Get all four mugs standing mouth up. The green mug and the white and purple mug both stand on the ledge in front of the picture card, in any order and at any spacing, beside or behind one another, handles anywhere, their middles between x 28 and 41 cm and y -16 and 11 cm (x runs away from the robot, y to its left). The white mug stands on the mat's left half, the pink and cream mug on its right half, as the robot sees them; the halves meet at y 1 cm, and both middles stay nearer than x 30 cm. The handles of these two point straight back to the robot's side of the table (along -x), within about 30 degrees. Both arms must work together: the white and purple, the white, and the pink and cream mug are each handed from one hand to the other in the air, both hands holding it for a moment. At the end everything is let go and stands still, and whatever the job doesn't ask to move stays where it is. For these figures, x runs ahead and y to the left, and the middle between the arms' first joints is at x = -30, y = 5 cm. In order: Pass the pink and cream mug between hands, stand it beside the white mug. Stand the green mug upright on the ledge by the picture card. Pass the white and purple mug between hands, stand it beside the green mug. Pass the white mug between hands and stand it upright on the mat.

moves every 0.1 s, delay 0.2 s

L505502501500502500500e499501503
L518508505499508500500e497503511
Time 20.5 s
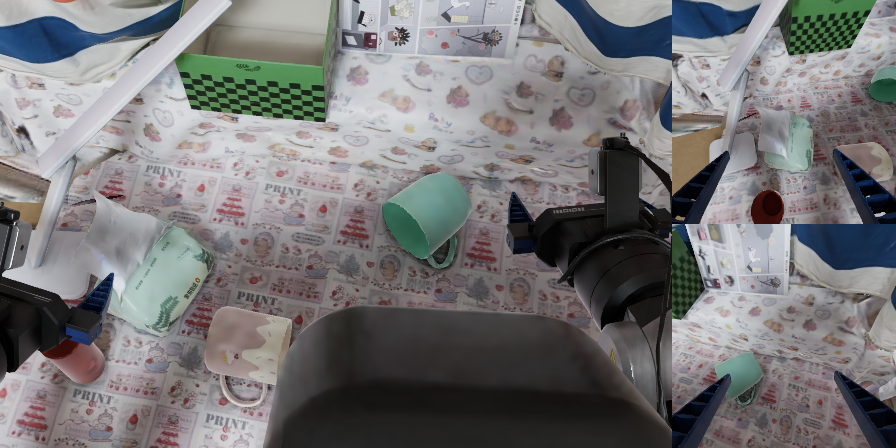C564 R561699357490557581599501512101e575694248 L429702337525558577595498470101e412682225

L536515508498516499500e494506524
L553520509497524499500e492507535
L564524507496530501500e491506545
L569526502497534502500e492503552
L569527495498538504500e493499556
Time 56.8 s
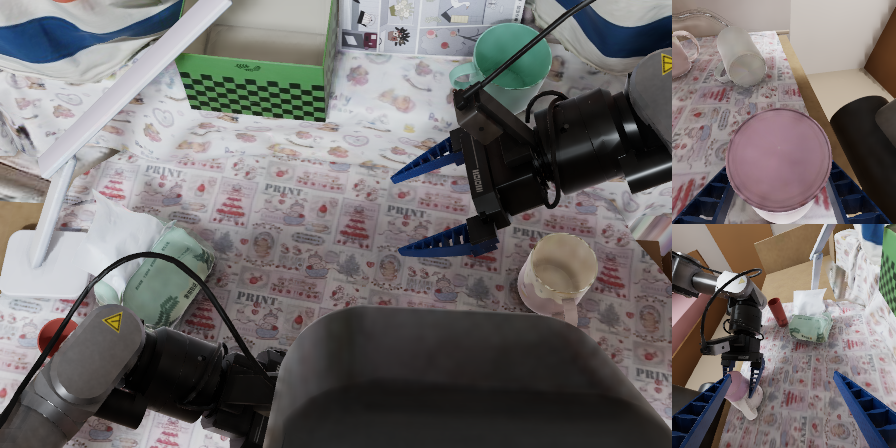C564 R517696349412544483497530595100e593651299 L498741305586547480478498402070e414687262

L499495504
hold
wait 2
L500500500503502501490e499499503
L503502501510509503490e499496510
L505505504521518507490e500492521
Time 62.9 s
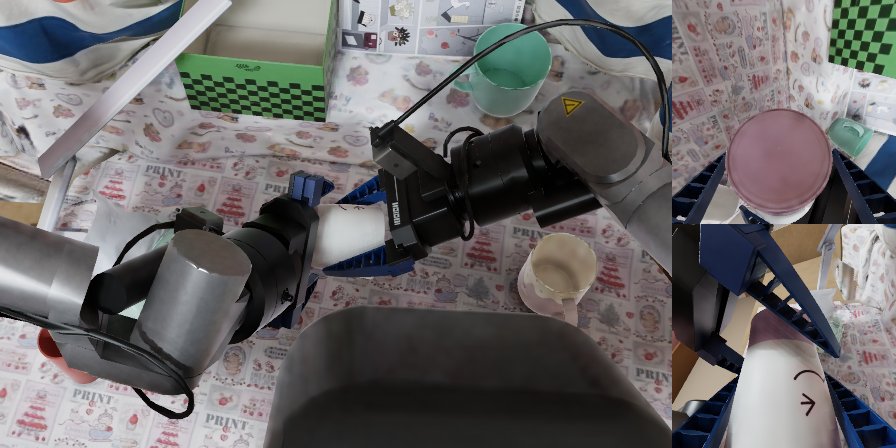C564 R498707346413546483496527596076e586656301 L497706348534573559517434573100e413625308

R507510513521491492490e498493505
R509511518525490491490e498492505
R512510522528487489490e498490506
R514509526530485487490e496488507
R515505531532483486490e496488507
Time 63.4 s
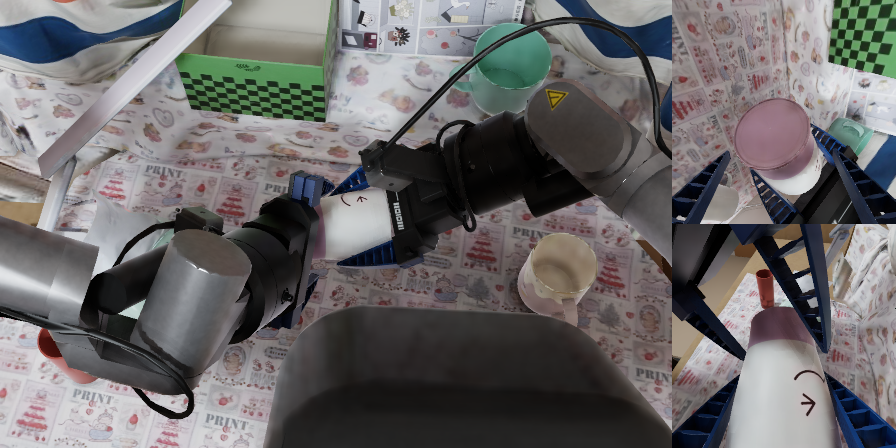C564 R502713353422562491478487597076e585653303 L497706348534573559517434573100e413625308

R517502534534481484490e496487507
R517497538535479483490e496486507
R517492540535477482490e496486507
R517487542534477481490e496485506
R516482541533476481490e497485505
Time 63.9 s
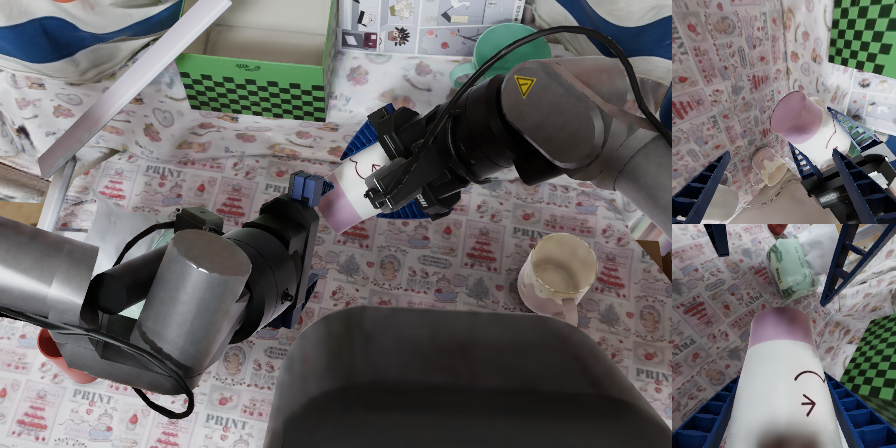C564 R510713372443581513438447557076e583646306 L497706348534573559517434573100e413625308

R514477541532476480490e497486505
R514474540531478479490e497486504
R511471538529478479490e498486504
R510470534526479479490e497487504
R509469531524482481490e497488503
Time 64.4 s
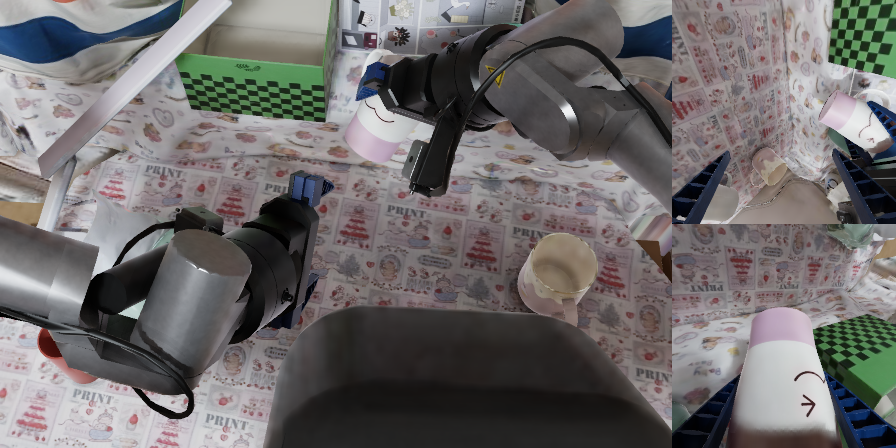C564 R516702393461582541408461491076e581639308 L497706348534573559517434573100e413625308

R506471526521484482490e498490502
R505474522517487484490e497491502
R503477517513490487490e497492502
R502483512510492491490e498495501
R501490507506495495490e499497500
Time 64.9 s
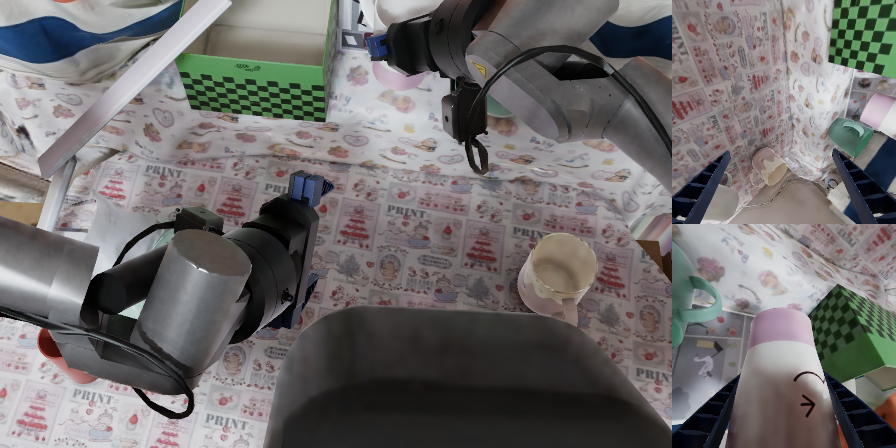C564 R519688406470574560410499457076e580635310 L497706348534573559517434573100e413625308

R502497503502499498490e500499500
R502499502
R502500501
R502500501
R502499501
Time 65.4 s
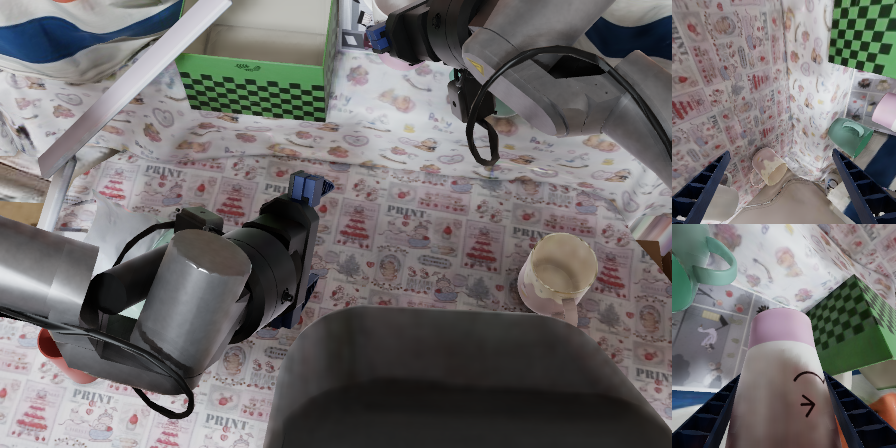C564 R519686408471572563412505453076e579635310 L497706348534573559517434573100e413625308

R502499501
R502500501
R502500501
R502500501
R502500501
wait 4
R501523502e497512500
R501566501e490533498
R501581495e489539496
R502551492e494523497
R500513498
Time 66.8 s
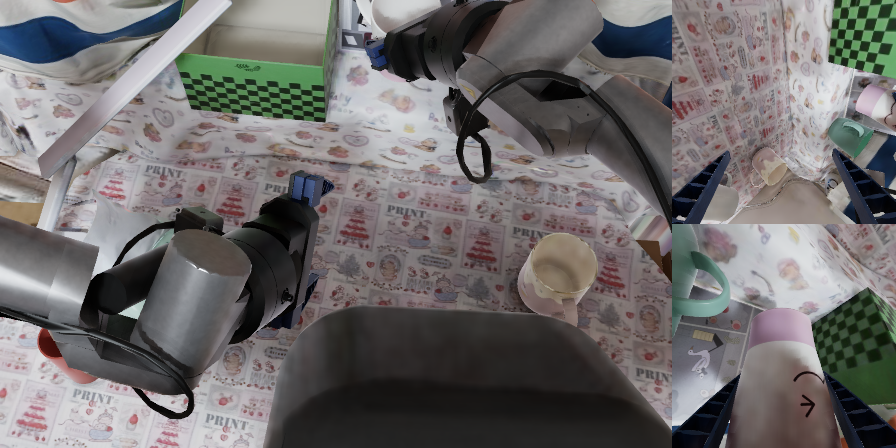C564 R519705408471572563412506453076e577640310 L497706348534573559517434573100e413625308

hold
hold
hold
hold
R500499500500500501526
R500499500500500500526
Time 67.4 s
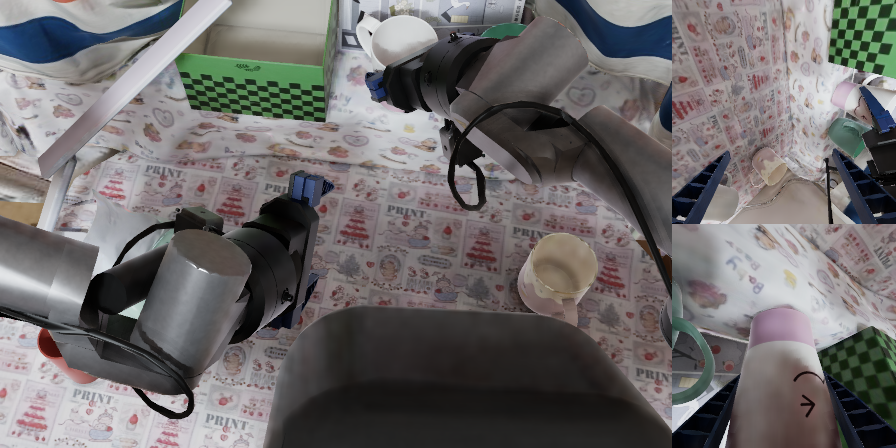C564 R519708408471572563412505453076e576645309 L497706348534573559517434573100e413625308

R501500500500500500522
hold
hold
hold
hold
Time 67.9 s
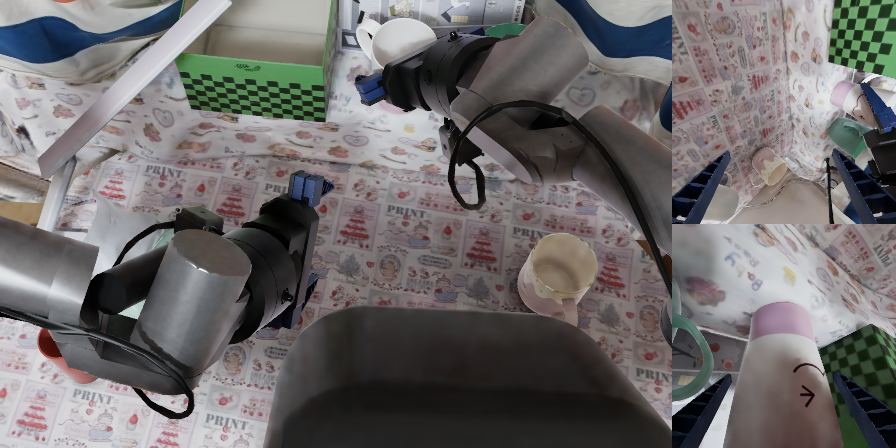C564 R519708408471572563412505453100e578643309 L497706348534573559517434573100e413625308

R501492498e505496500
R502471493499500501500e514486498
R504446487e524474496
R505432483e528467494
R506437480502500499500e525469492
R505456485e517479493
R502481493e507491497
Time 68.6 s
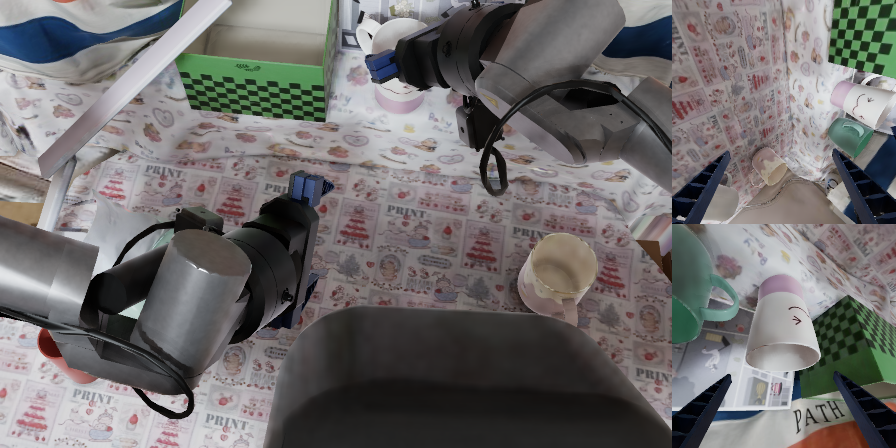C564 R522685401471572562411504454100e585635307 L497706348534573559517434573100e413625308

R500496498
hold
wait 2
L499501499497497498500e499501499
L497505497491491494500e496504498
L494510495484482489500e493508496
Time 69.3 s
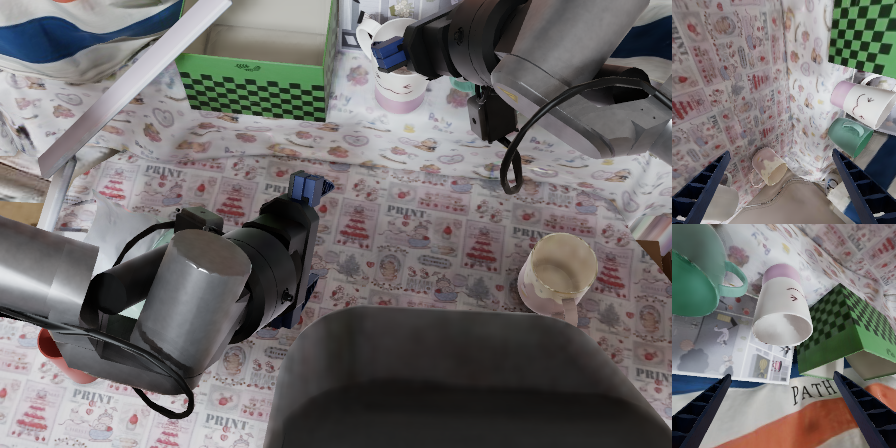C564 R523680399471572563411505454100e589631306 L497705348534574558516434574100e412626308

L492513492477473484500e491512494
L493513489472467481500e488514492
L494511487468463479500e486516491
L496508485466460478500e485516489
L497504486466459478500e485515488
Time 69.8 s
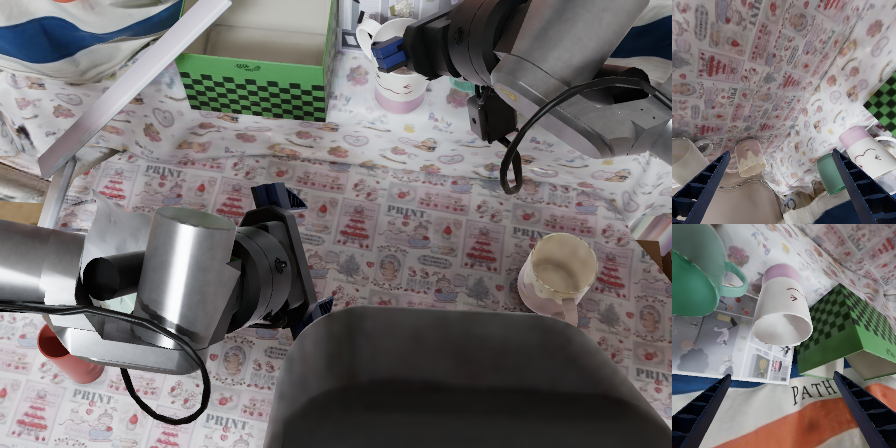C564 R522680399471572563411505454100e589631306 L495711342534585540458476587100e408631305

L500499487467461479500e486513487
L501495489470464482500e487511488
L501493492474470485500e489510489
L501494495480478488500e491507491
L500496498488486493500e494504494
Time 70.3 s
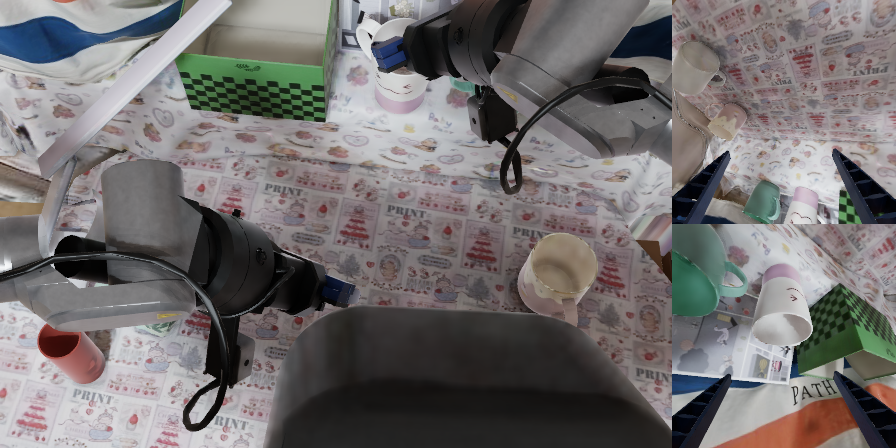C564 R522680399471572563411505454100e589631306 L496710335548586518415540536100e402637300

L499499499496494498500e498502498
hold
L498501499
L498501499
hold
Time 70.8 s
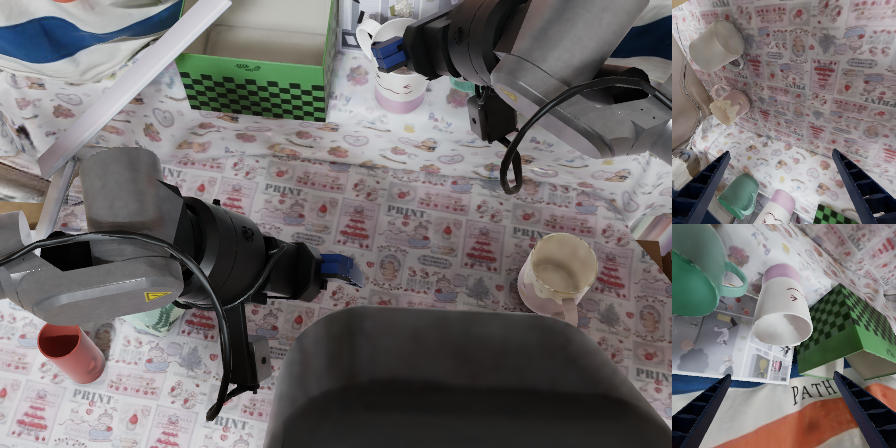C564 R522680399471572563411505454100e589631306 L496709335551584516415548521100e401638298

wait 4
R499510492498496495500e500500500
R498537469494488485500e501501500
R501569437489478473500e502503499
R513592406483468463500e504505497
R531597383478461458500e505506497
R549588370474457459500e506507496
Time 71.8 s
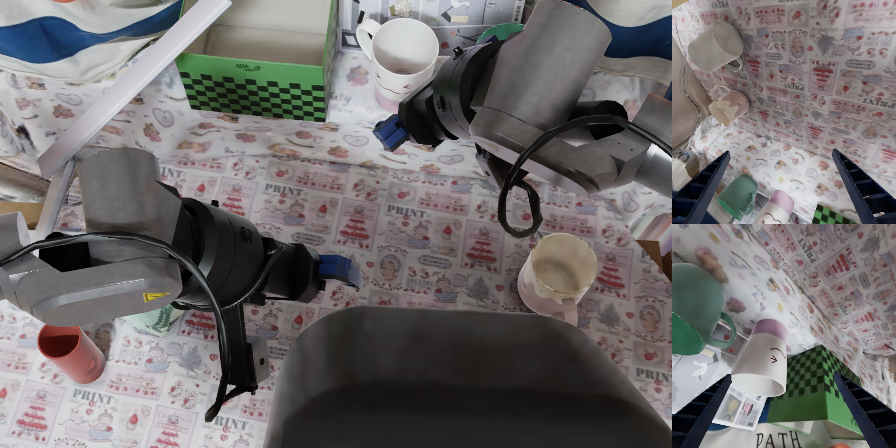C564 R525704375485588545436526428100e590632305 L496709335551585516415548521100e400638298

R561569369472457463500e506506496
R565546382473462469500e506505496
R556525407478470477500e505504497
R535510443486482486500e503503498
R514503477494494495500e501502499
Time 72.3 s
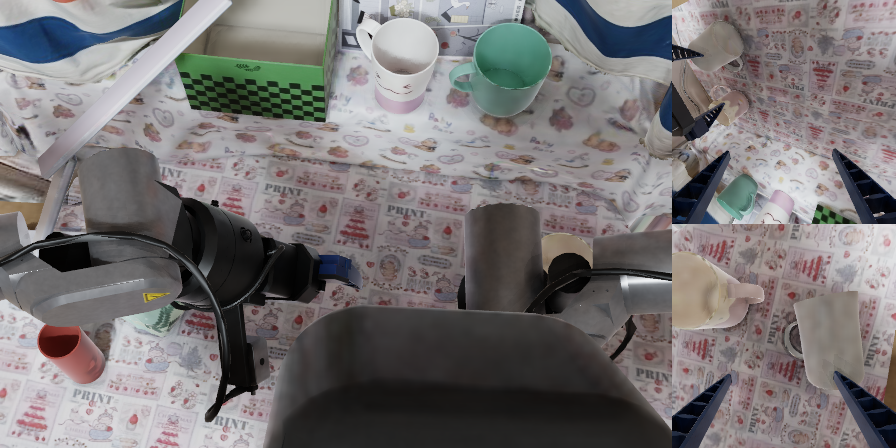C564 R555735316527596508515504401100e592634304 L496709335551585516415548521100e400638298

R502501495
hold
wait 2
R498519500e497513500
R495552500499502503500e491535498
R496561495498502503500e491540496
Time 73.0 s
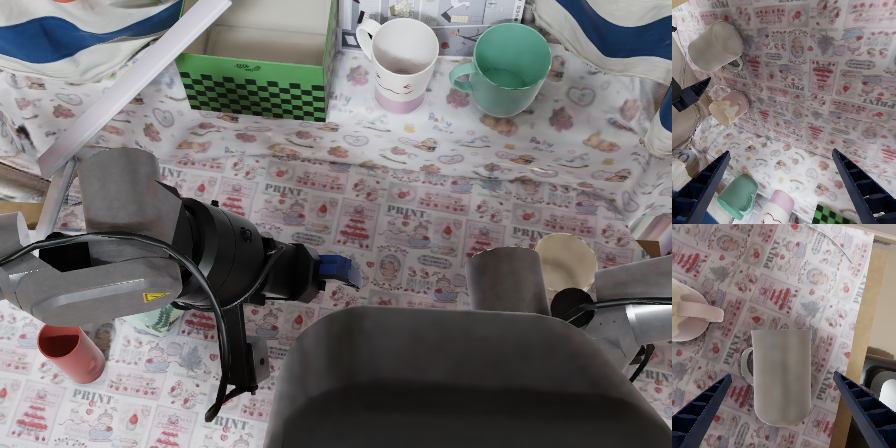C564 R559738311531595505521499402100e592637303 L496709335551585516415548521100e400638298

R501534493e495523497
R500509496
hold
hold
hold
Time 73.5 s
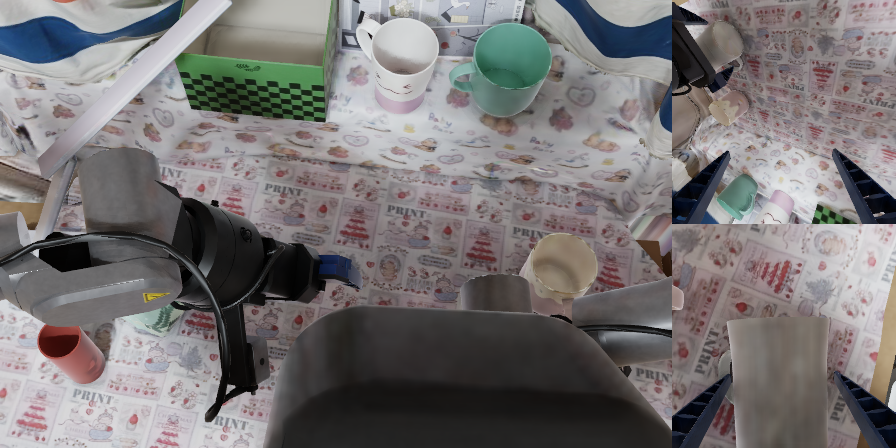C564 R558754310529596503519497402100e590646303 L496709335551585516415548521100e400638298

R500500501501500500460
R500501501501500500460
R500501500500500500460
R500500499499500500460
R500500499500500500460
R500500499500500500460
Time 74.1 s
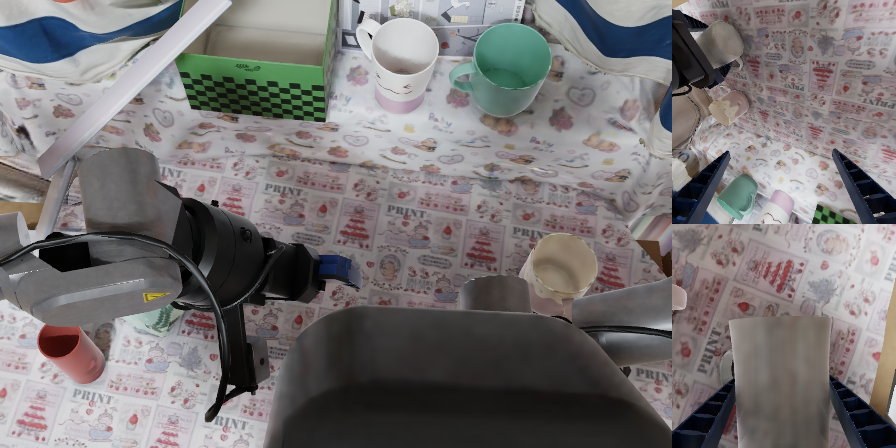C564 R558754310529596504519498402078e590646302 L496709335551585516415548521100e400638298

hold
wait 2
R502490506e503493501
R504469516e508479501
R504462521e509475501
R501478515e505485501
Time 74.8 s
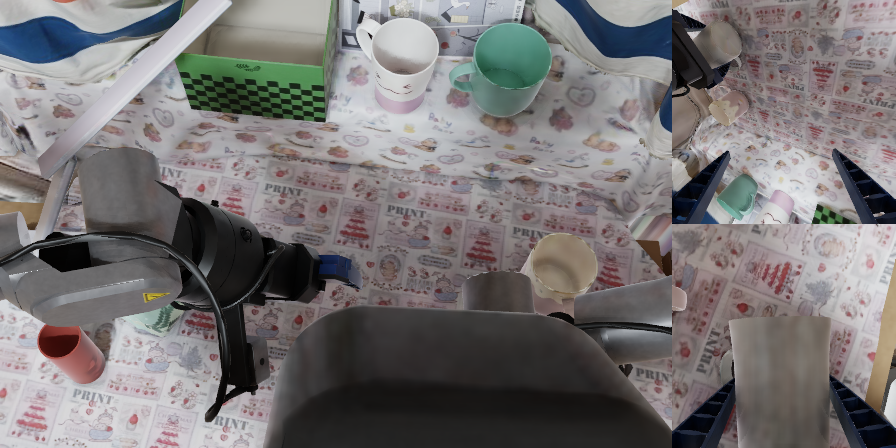C564 R559749312529596502519496402078e591644303 L496709335551585516415548521100e400638298

R500494505
hold
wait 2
R499500501500503500490e500501500
R495502500500510501490e498504500
R489505500499520503490e496509500
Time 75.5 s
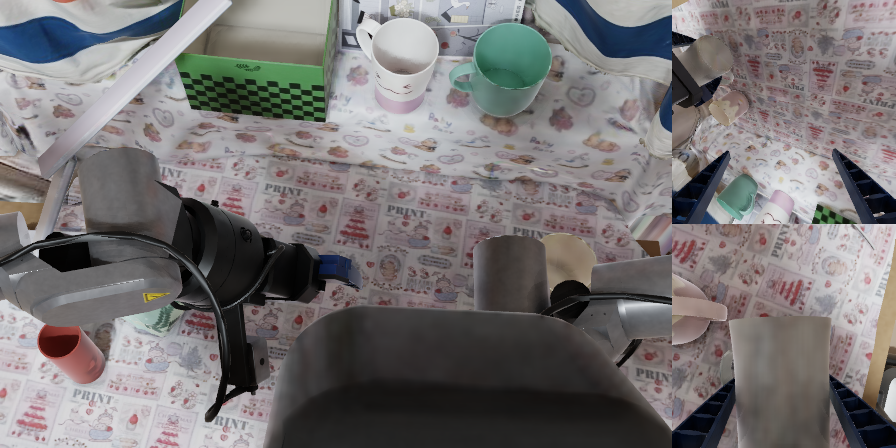C564 R559743315529596503518498402078e592640303 L496709335551585516415548521100e400638298

R482507499496529505490e495513500
R474508499494538506490e493517500
R466507498493545507490e491520499
R458504497489551507490e490522498
R450500499485556508490e489525497
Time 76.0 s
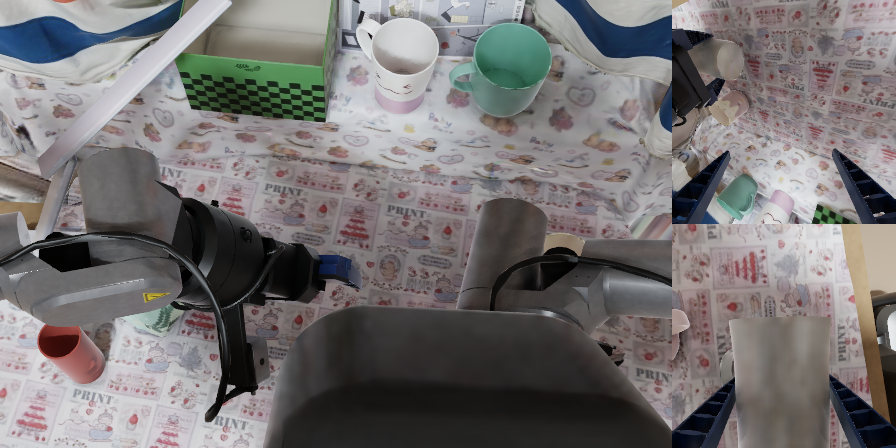C564 R548746314516597481460489409078e590646303 L496709335551585516415548521100e400638298

R445495503481559509490e489526495
R442490507476560510490e490526493
R443484513472559511490e489526492
R448479520469557512490e490525491
R457476528466554513490e490524490
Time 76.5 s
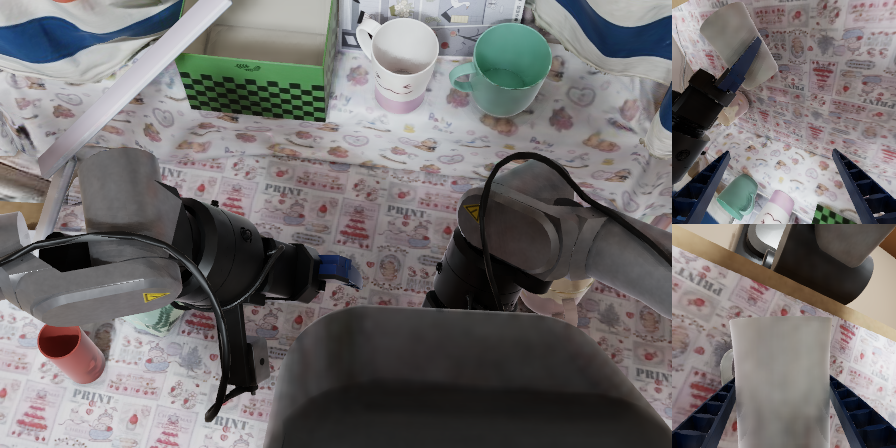C564 R519741315463581454409459501078e584658300 L496709335551585516415548521100e400638298

R467476533466549514490e490522490
R477478535467543514490e492520489
R488482534470537513490e493517490
R495486529475529512490e495514491
R500491522481521509490e496510493
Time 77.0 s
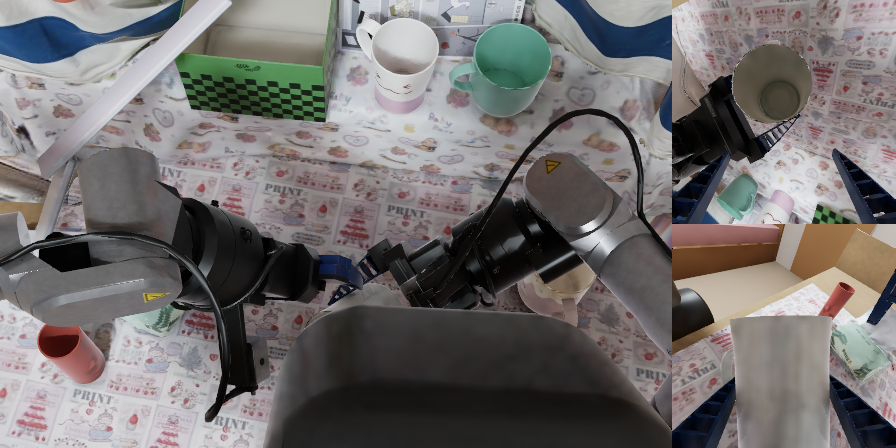C564 R503728331413540471458474587078e580668296 L496709335551585516415548521100e400638298

R501496513489512506490e498506496
R501499505496505503490e499503498
hold
hold
hold
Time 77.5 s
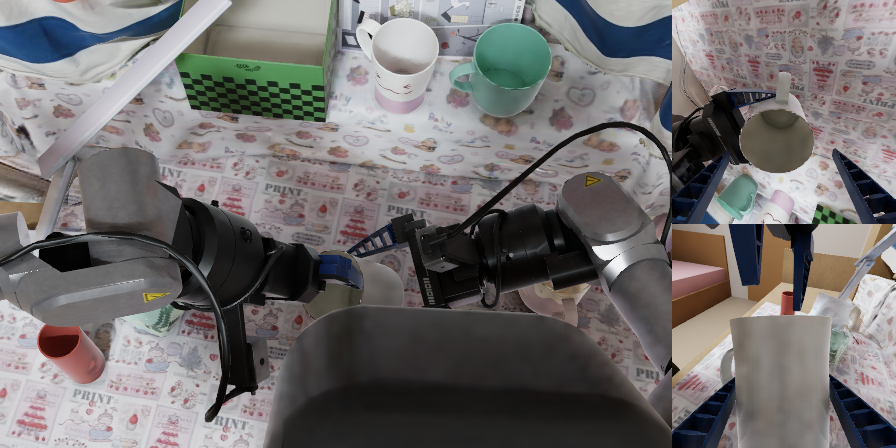C564 R503725337406528483479488597078e578671294 L496709335551585516415548521100e402640299

hold
L508510503e508506506
L524534508498500500500e525519517
L537552509498501502500e541528524
L530546504500502503500e537522519
L515521500e517509508
L503504501
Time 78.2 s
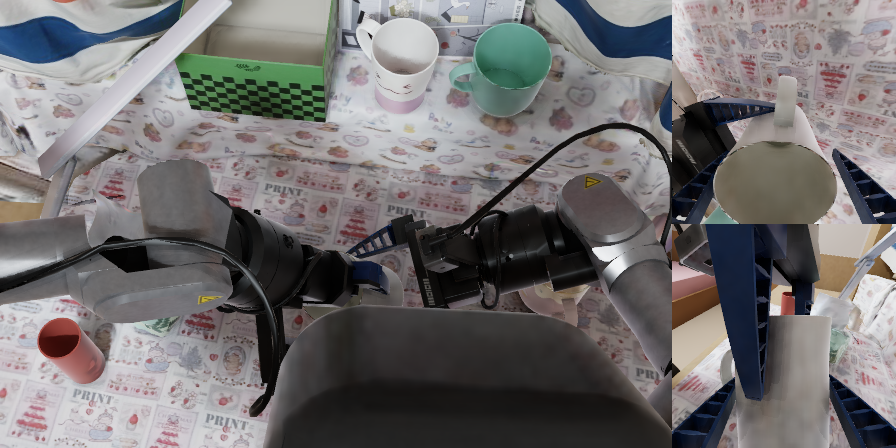C564 R503726337406528483479488597078e578671294 L507725337550586514414546521100e410646304

L501499502
L501499502
hold
hold
hold
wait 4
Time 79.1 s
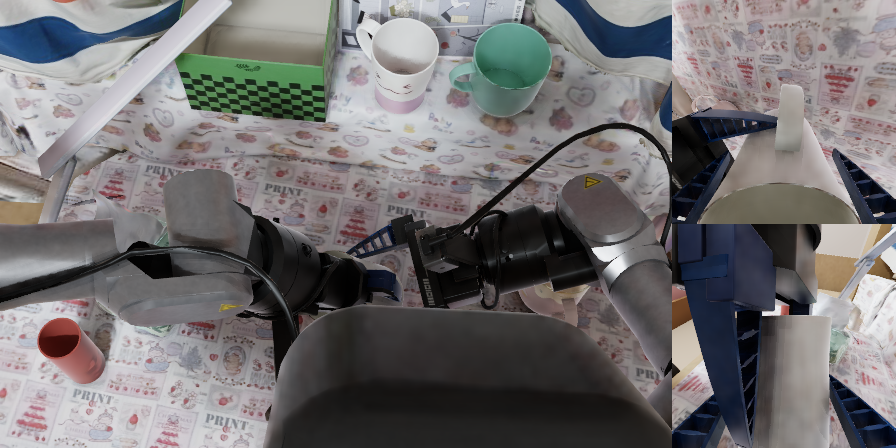C564 R503726337406528483479488597078e578672294 L507726338549586514414546521100e413647306

L500500500500500500460
L500500500500500500460
L500500500500500500460
L501500500500500500460
L501500500500500500460
L501500500500500500460
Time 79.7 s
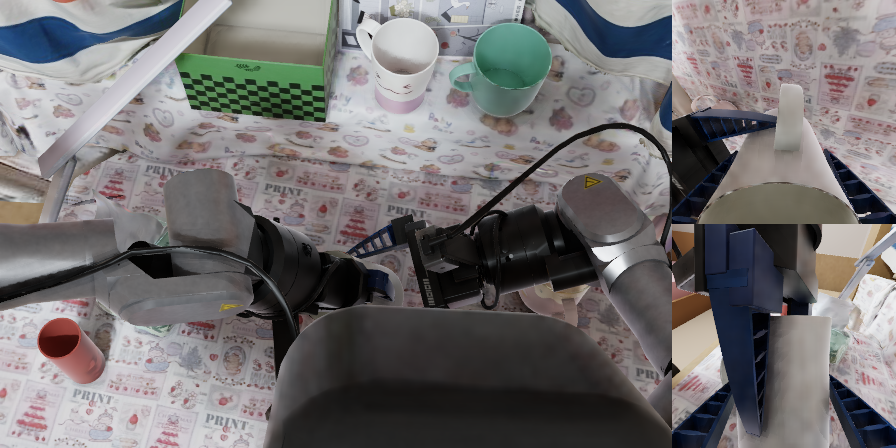C564 R503726337406528483479489597078e578672294 L507726338549586514414546521082e413647306

hold
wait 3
R500500500500500500524
R500500500500500500524
R500500500500500500520
hold
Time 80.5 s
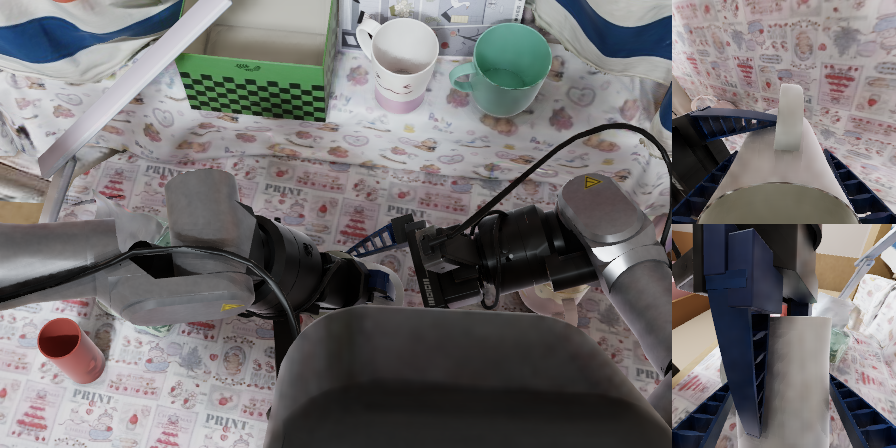C564 R503726337406528483479489597097e578672294 L508726338549586514414546521082e414647306

hold
hold
L492509499497498504490e502499502
L473529495490493514490e512495508
L451545491484488526490e524491515
L436542492483486532490e531487517
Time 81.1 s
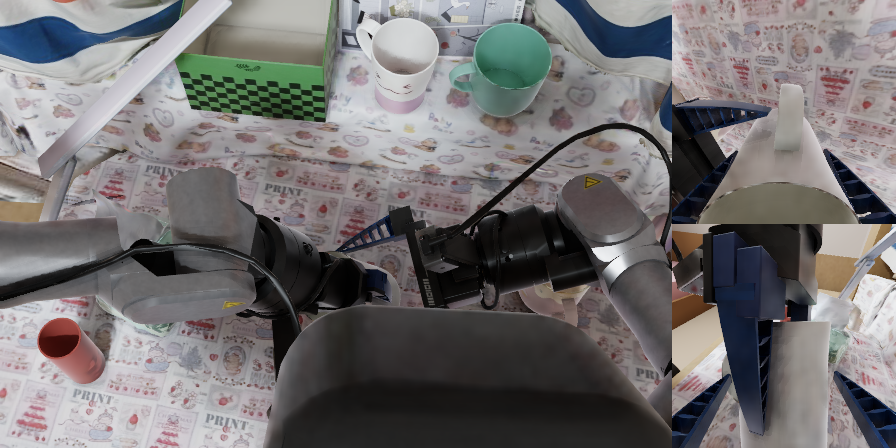C564 R503726337406528483479489597100e578672294 L503732337541591510409540514082e416646308

L437527496487487531490e530486515
L456512500493491521490e521490510
L483503501498497508490e509495504
L496501500
hold
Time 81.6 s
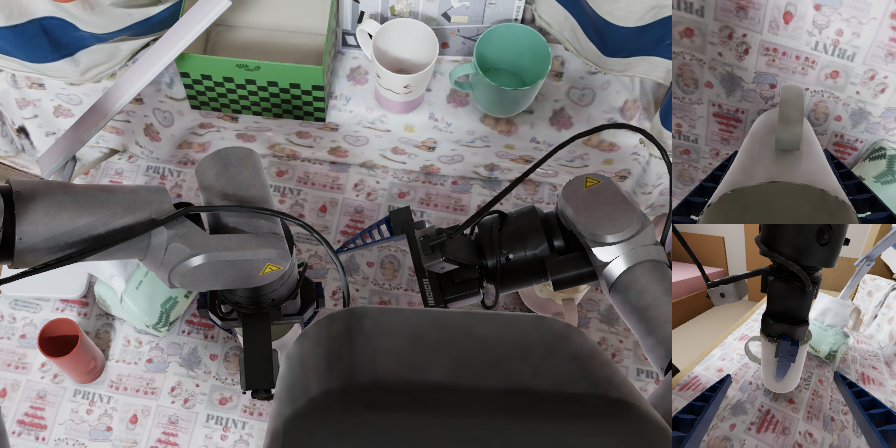C564 R503726337406528483479489597100e578672294 L478744334501600494400500491082e426642314

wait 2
L500505499e502503500
L500512500e503508499
L500515499e503510499
L499509498e502506499
L500503498
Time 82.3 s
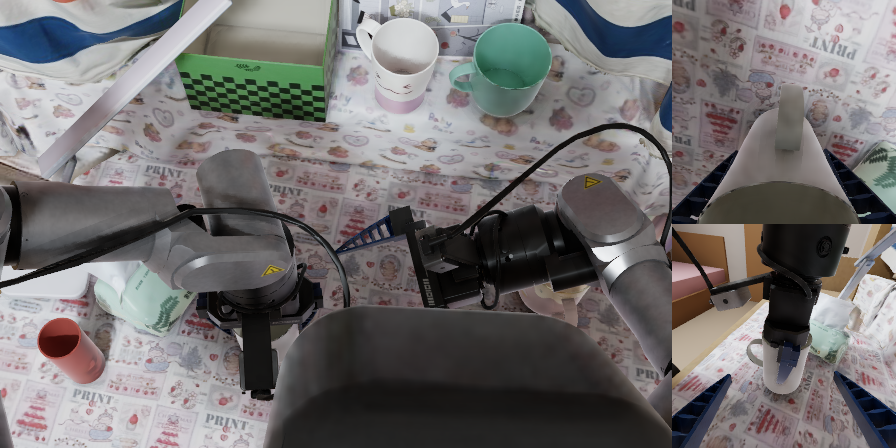C564 R503726337406528483479489597100e578672294 L479748334501600494400500491082e427643314

hold
hold
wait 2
L499501500501500500519
L499500500501500500520
L500500499500500500516
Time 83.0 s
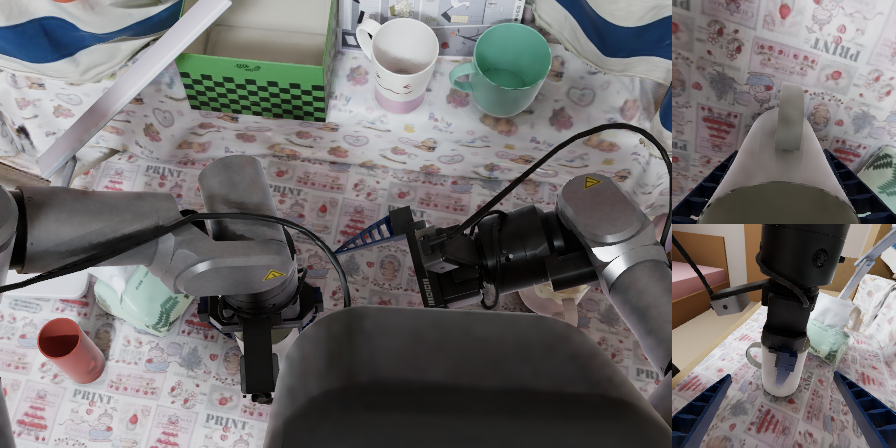C564 R503726337406528483479489597100e578672294 L479748334501600495400500491083e428644314

hold
hold
hold
L500483502e497489501
L500445506499499500500e490466503
L502414507e485449501
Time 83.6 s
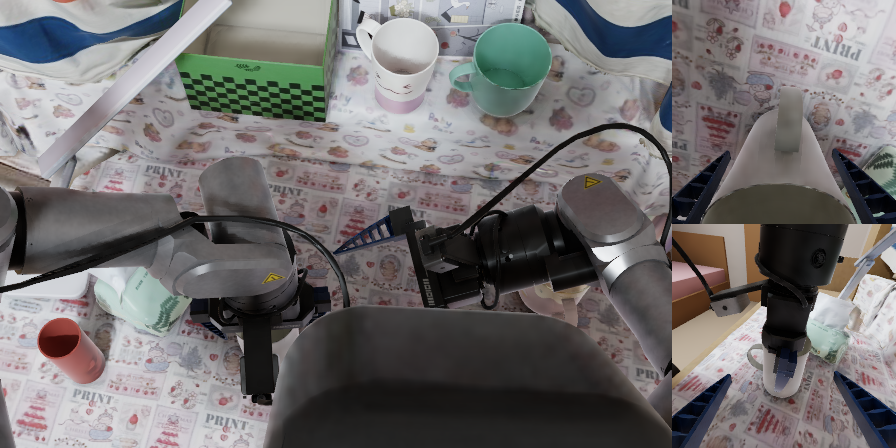C564 R503726337406528483479489597100e578672294 L478747333500600494400500491099e427641314

L503426506e487456499
L502465502e494479498
L500492500
hold
hold
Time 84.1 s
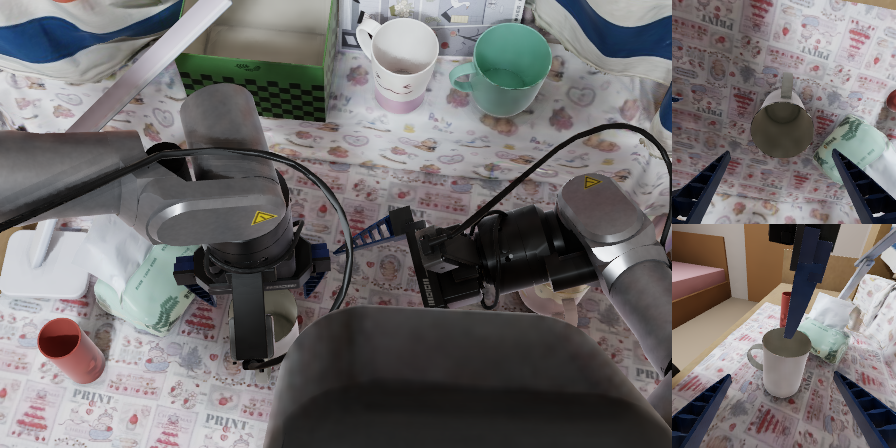C564 R503726337406528483479489597100e578672294 L479721335501600494400500490099e423628314

hold
hold
hold
hold
hold
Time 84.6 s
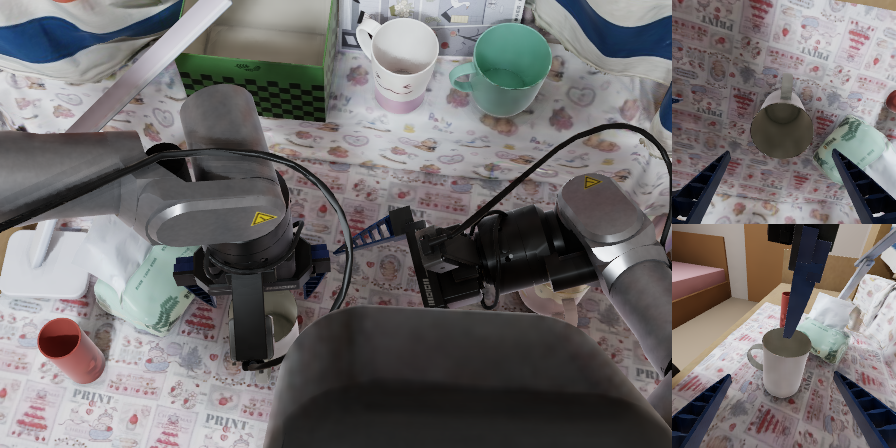C564 R503726337406528483479489597100e578672294 L479721335501600494400500490099e423628314

hold
hold
hold
hold
hold
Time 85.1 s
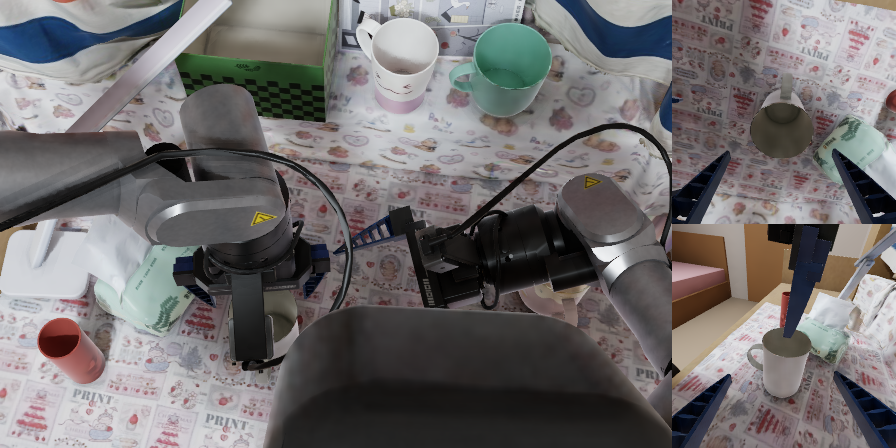C564 R503726337406528483479489597100e578672294 L479721335501600494400500490099e423628314

hold
hold
hold
hold
hold
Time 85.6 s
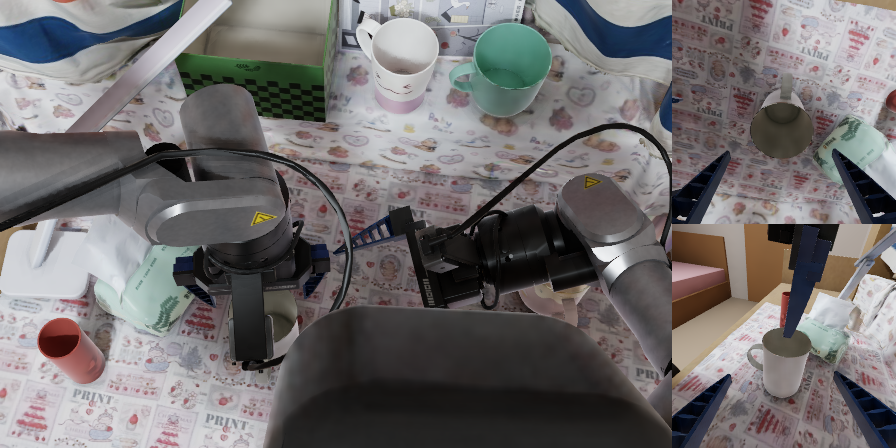C564 R503726337406528483479489597100e578672294 L479721335501600494400500490099e423628314

done
